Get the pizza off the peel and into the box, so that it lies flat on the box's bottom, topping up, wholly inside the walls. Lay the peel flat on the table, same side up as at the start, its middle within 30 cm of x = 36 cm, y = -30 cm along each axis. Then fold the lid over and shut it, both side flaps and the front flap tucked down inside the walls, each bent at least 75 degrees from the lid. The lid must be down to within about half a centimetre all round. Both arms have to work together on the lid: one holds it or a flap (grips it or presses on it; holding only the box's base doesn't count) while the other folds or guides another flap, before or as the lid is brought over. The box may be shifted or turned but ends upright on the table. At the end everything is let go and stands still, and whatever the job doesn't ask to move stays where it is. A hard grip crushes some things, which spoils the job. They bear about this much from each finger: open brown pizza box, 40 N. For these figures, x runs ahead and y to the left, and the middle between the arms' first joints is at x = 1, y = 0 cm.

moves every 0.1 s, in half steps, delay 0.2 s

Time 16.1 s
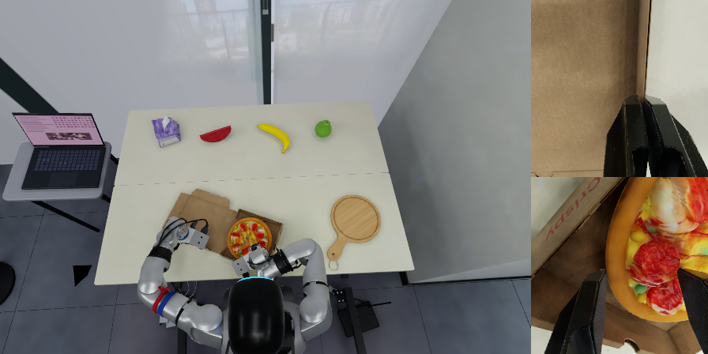C564 R490761300496595530453472584045e528717292 L426761310501600495465496407002e420704268

R500502496
hold
hold
hold
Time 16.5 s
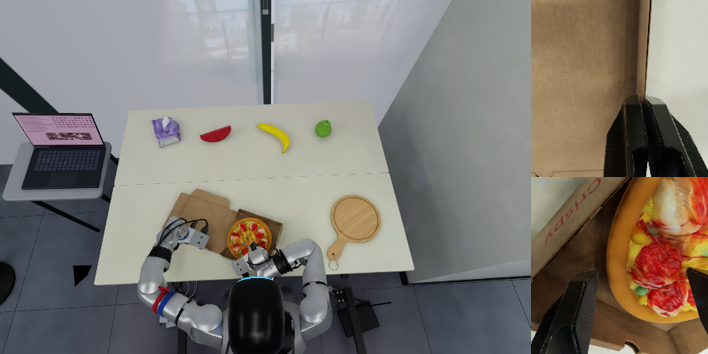C564 R490762300497595530453472584056e527716292 L426761310501600495465496407002e420704268

R500470498
R500440504496496502500
R500452500494496502500
R498480494494500502500
R498498494
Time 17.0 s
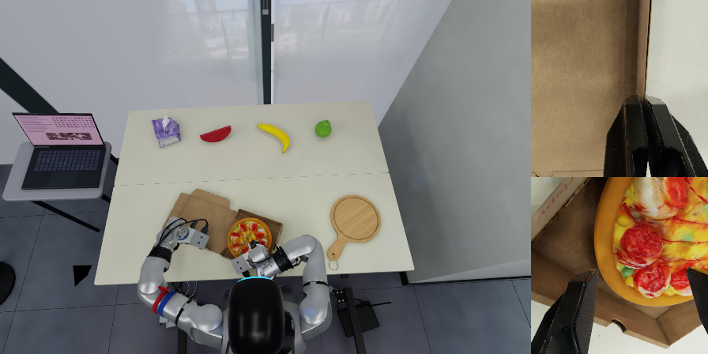C564 R490756301496595530451472582056e527712294 L426761310501600495465496407002e420704268

hold
hold
R506472502500490502500
R514444507502478502500
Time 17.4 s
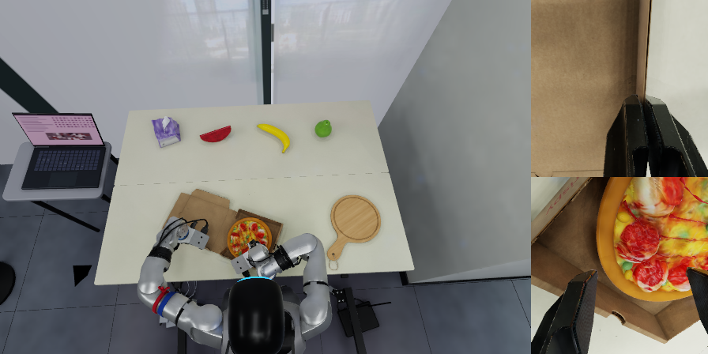C564 R490754300496596528451474583056e528710294 L426761310501600495465496407002e420704268

R510454503502480500500
R500480494500488500500
R496496496
hold
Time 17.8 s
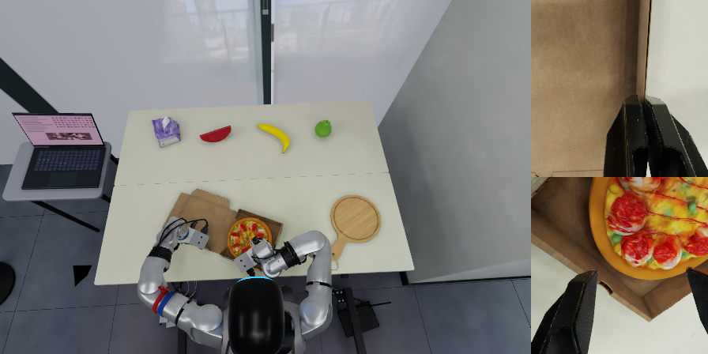C564 R492748301493596528444473578056e532705295 L426761310501600495465496407002e420704268

hold
hold
R504492504499508512479 L500494502502500506500
R506484506497518522479 L502490504505502514500
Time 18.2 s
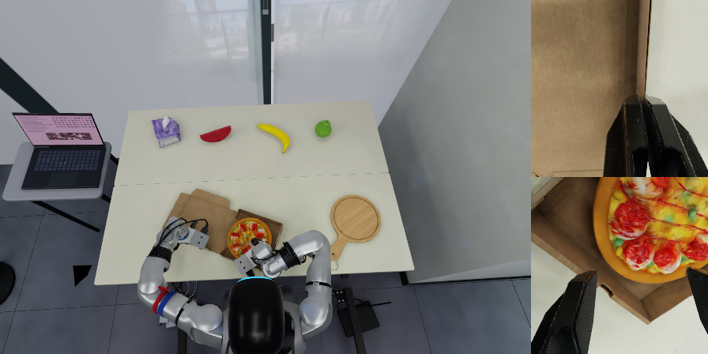C564 R492748301493596528443473578056e532705295 L426761310501600495465496407002e420703268

R505476512494530538489 L504478508510506529500
R501468522496536546500 L503472510514506539500
R494466534495540552500 L509464511519508549500
R488464543497540554500 L511462511523510555500
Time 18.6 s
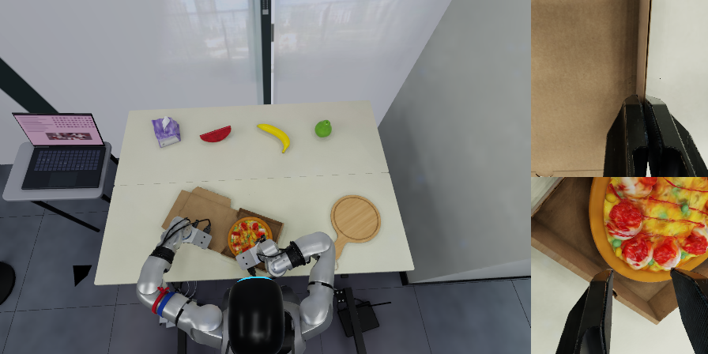C564 R493746302483595526458469585036e536708294 L428759311492600499463496407002e420702268

R483466553497542554500e519538481 L516460509525510555500
R483466563499544552500e509538482 L518460509525510553500e522484531
R477472563493542550500 L516466507522508545500e524482533
R474476569493544552500 L512476503518506537500
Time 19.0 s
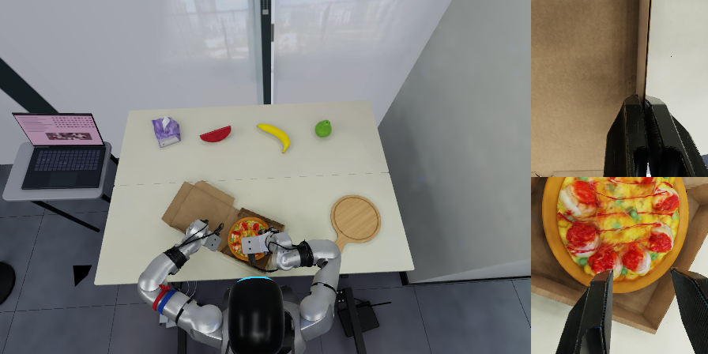C564 R491741309460587530492464593036e541716290 L430752313463592513459496409002e422700270

R474478579495544550500 L502492496509500523500
R473478585495544550500 L498496498505500512500
R471480593497546548500 L496502498502500504522
R471484595495546548500 L498500500502502502522e508480506
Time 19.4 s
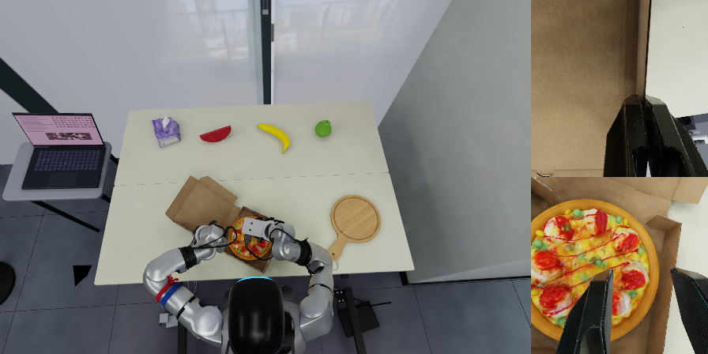C564 R485738319443573537526473593036e536725287 L433748314447582522457497410002e425697275

R469490598496546546500 L498498502502502502514e510476507
R467492600496544546500 L496504496
R474496581496534536500 L511488491
R479496559499522526500 L526458493
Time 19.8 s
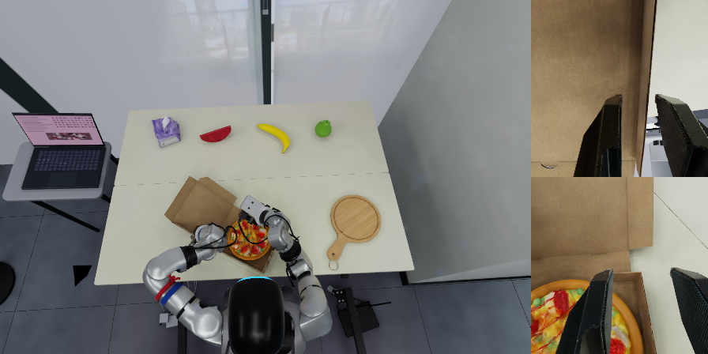C564 R477735336436556552557490582036e523730284 L433748314446581523457497410022e426694276

R486494529501510512500 L526440495505494490509
R489492509504502504500 L516442495505484480509
R486490497506496500500 L496448502506470462505e486458467
R486488495506494498500 L485452511509462448500e478464457
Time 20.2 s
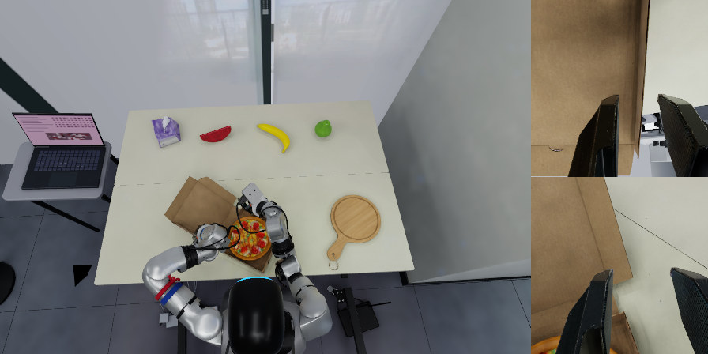C564 R475736346437549560570502572036e515729283 L436741313448582523458499409028e427691275

R486490495506494498500 L475460519511456441500
R484492493504494498500 L475466523513456439500
R488492495504496498500 L474466529517458437500
R492492496 L474468531517458437500
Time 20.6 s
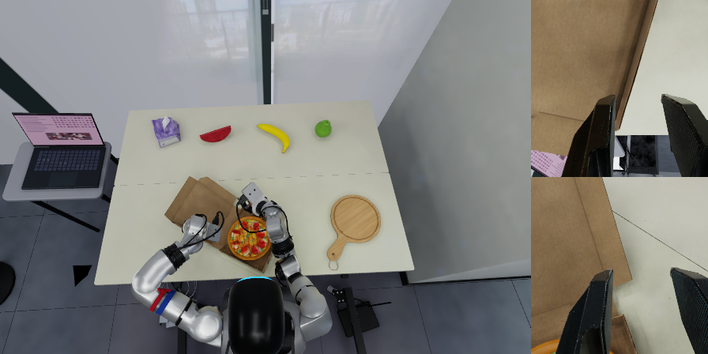C564 R475735346436548560570502572036e515729283 L432734314469594516484512402030e423686268

R494494498 L474470533517456437500
L474470533519456437500
L472470533519454437500
L472470535521454437500
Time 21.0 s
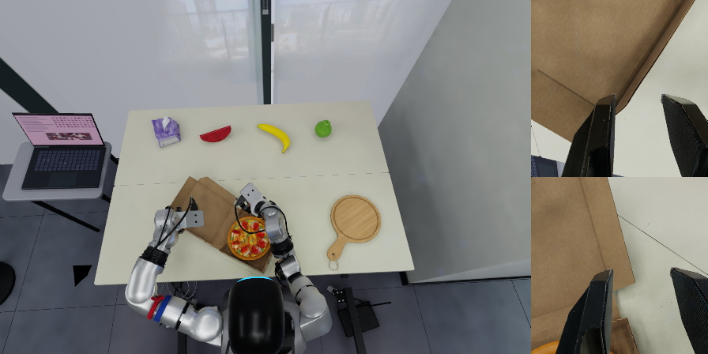C564 R474734345436548560569500573036e515728283 L425730317499598519517519403030e420687264

L474472535521454435500
L474474535521454435500
L474474535521454437500
L476474535521452437500
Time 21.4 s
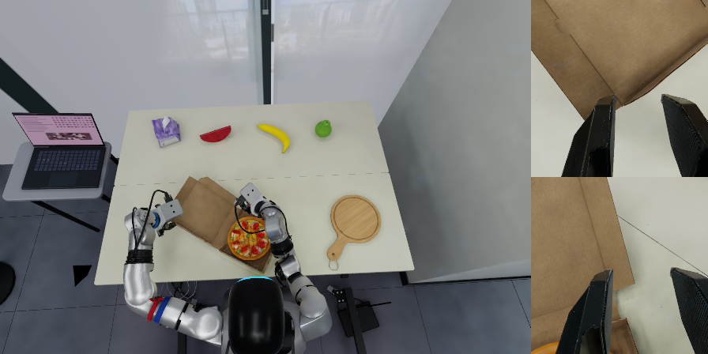C564 R474734345436548560569500573036e515728283 L419728321526592530550514415030e419690263

L476476531521452437500
L476478529521452437500
L481484527521452437500
L485486525521450437500
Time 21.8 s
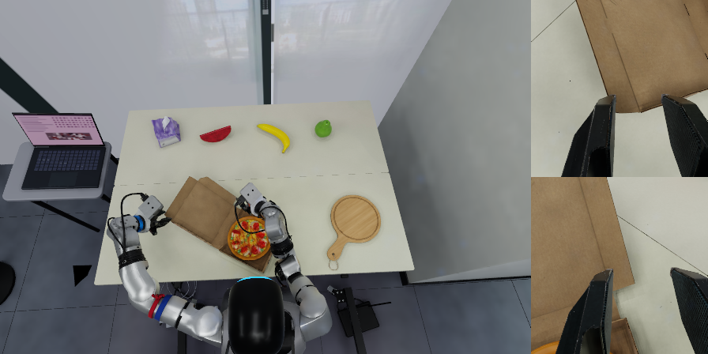C564 R474734345436548560569500573036e515728283 L414727325545575548575498433030e419694265

L491486522519460451500
L497482518516470463500
L503482516511486479500
L503484512509492488500
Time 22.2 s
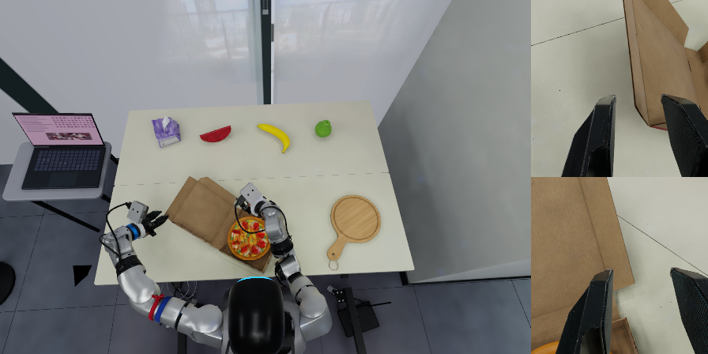C564 R474734345436548560569500573036e515728283 L411729327551555566586477454030e418698263

L499486510506496496500
L500486506504496498500
L500488508
L500488508
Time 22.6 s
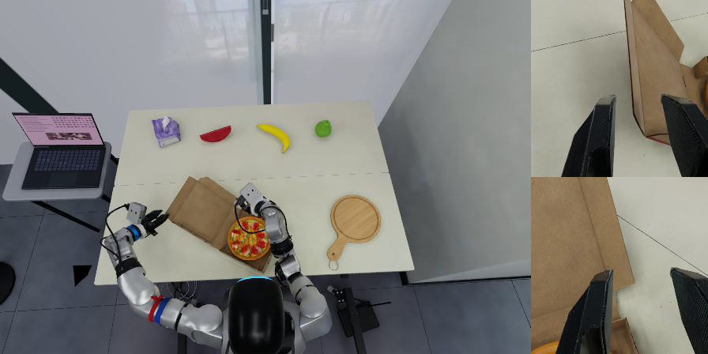C564 R474734345436548560569500573036e515728283 L411728328552550570586472456030e417698262

L498494504
hold
hold
hold
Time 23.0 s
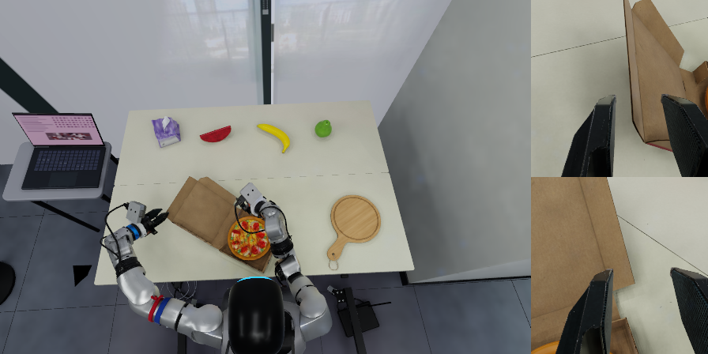C564 R474734345436548560569500573036e515728283 L411727329551549571586473457030e417698262

hold
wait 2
L513510517502498502500
L524518529
L528518530502500502500
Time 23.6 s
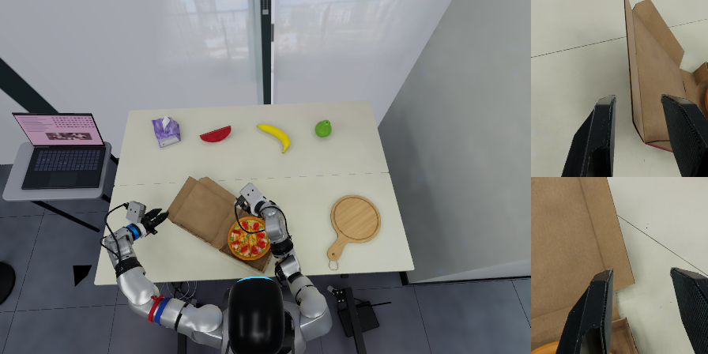C564 R474734345436548560569500573036e515728283 L411727329550549571586473458030e417698262

L525516527
L519514523
L515512523
L509510519
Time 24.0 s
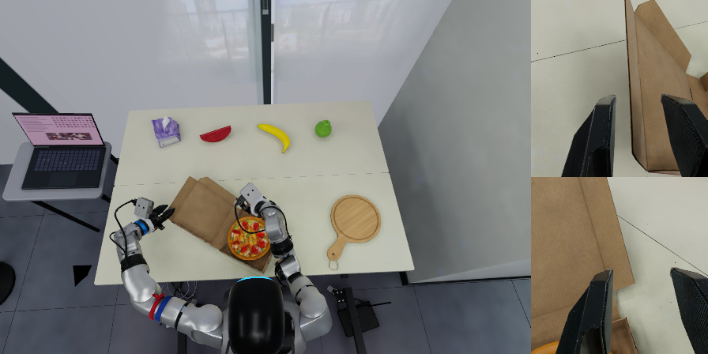C564 R474734345436548560569500573036e515728283 L416730334549549571587474458030e418699264

L505506516
L505506512
L505506510
L508502504502500504471
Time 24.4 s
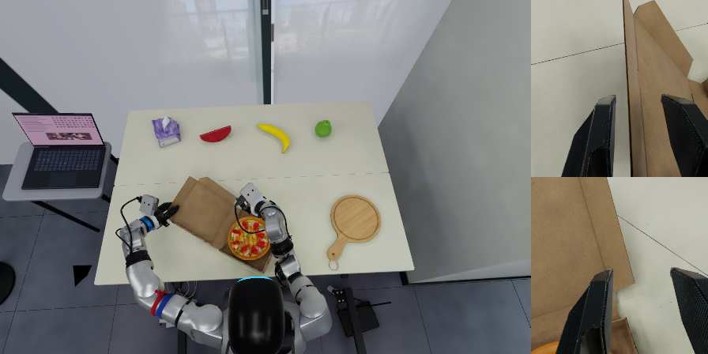C564 R474734345436548560569500573036e515728283 L418732337550549572587473458030e419701266

L512498499502500502471
L512496499502500500484
L510496501
L506498502
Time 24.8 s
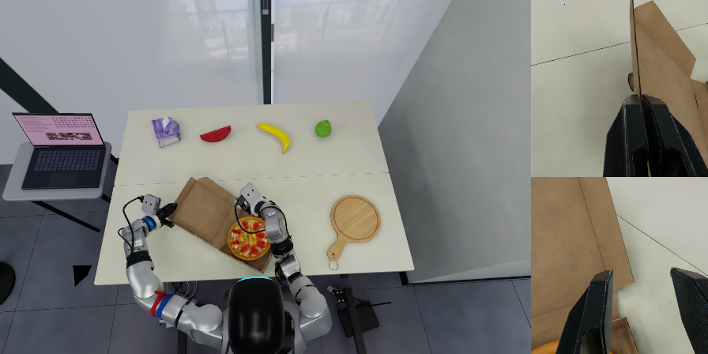C564 R474734345436548560569500573036e515728283 L419733337548550572588475459002e419701266

L504498502
L504498502
L506498502
L504498502
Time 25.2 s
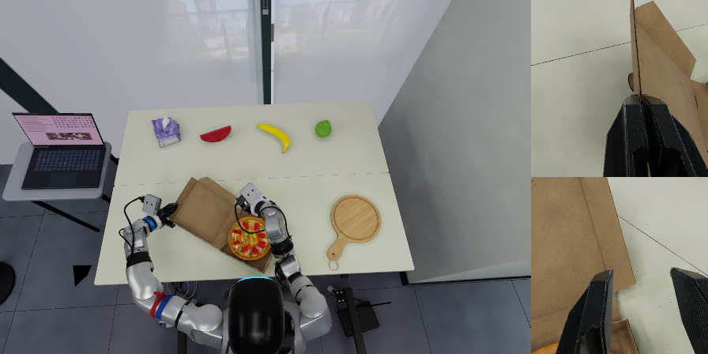C564 R474734345436548560569500573036e515728283 L419733337548550572588475459002e419700265

hold
hold
hold
hold
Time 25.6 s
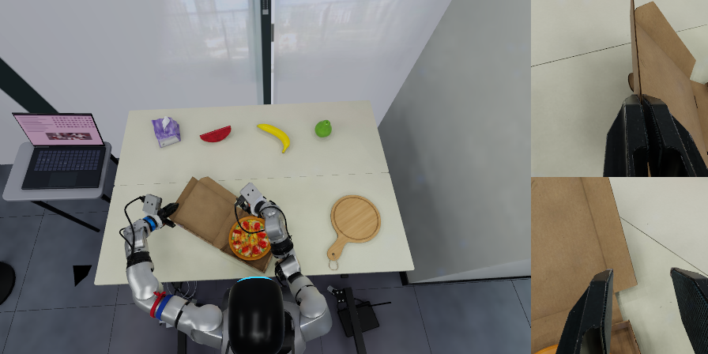C564 R474734345436548560569500573036e515728283 L420733337549549572587475458002e419701265

L502496498505502510500
L502494496509502519499
L514484493518502535500
L524478491524502545500
L535474490525502551500
L539476490527504554500
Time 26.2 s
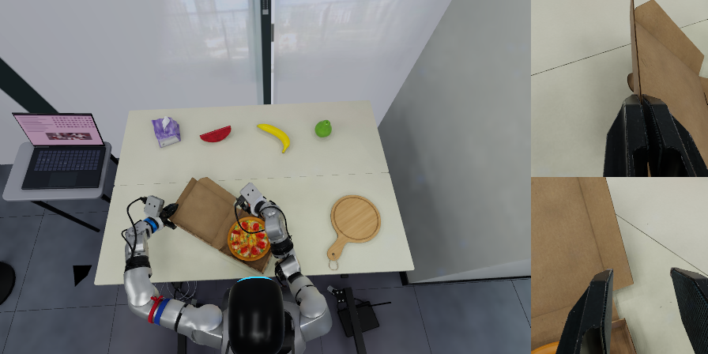C564 R474734345436548560569500573036e515728283 L419732336544551574589486457002e417699261

L539478490527504556500
L537480488527504556500
L537482488527504556500
L535484486527502556500
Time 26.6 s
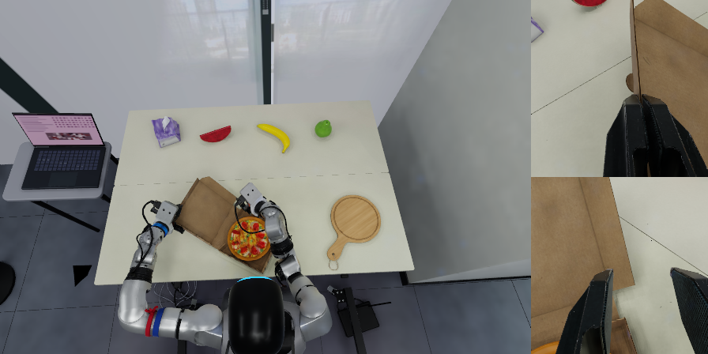C564 R474734345436548560569500573036e515728283 L425727334526549583587525458002e415694252

L533486486527502558500
L531486486527502558500
L529486486527502558500
L529488486529502560500
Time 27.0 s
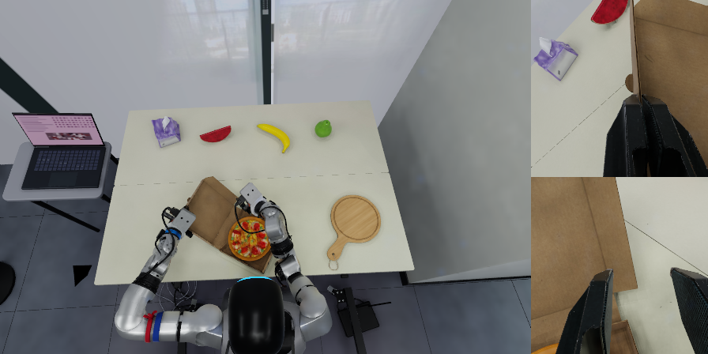C564 R474734345436548560569500573036e515728283 L431724332512542590573558464002e415691249

L527490485529500560500
L527490485529500560500
L519490487523500549500
L513492491520500541500
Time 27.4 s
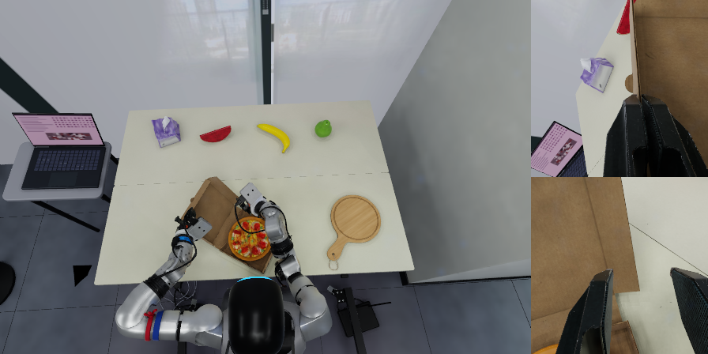C564 R474734345436548560569500573036e515728283 L436723329501529596550583475002e415692250

L504494494511500525500
L500496498507500514500
L498496498504500506500
L498496500504500506500
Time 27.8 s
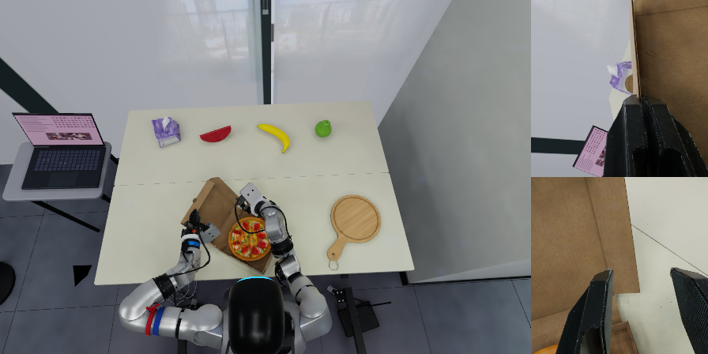C564 R474734345436548560569500573036e515728283 L439722328496520598533593482002e415695253

hold
hold
hold
hold
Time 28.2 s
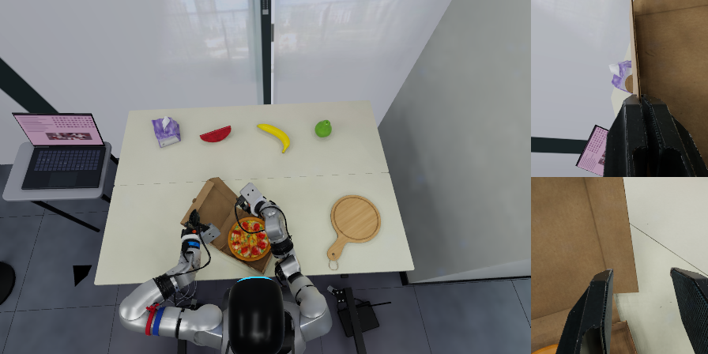C564 R474734345436548560569500573036e515728283 L439722328496519598531593483002e415695253

hold
hold
hold
hold
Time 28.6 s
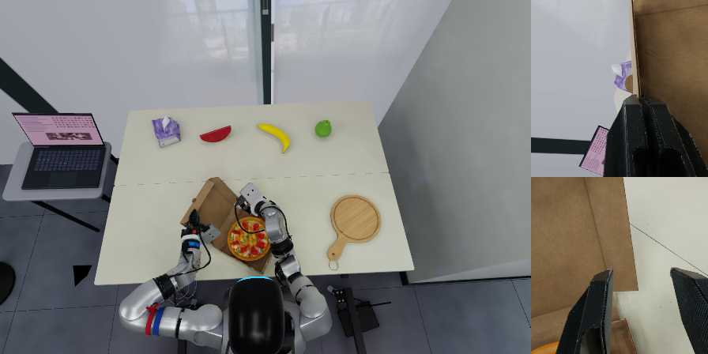C564 R474734345436548560569500573036e515728283 L439722328496518598530594484002e415695253

R483510513500494500500
R467522526500488500500
R452530531500486502500
R450536529500486502500
R450538527500486502500
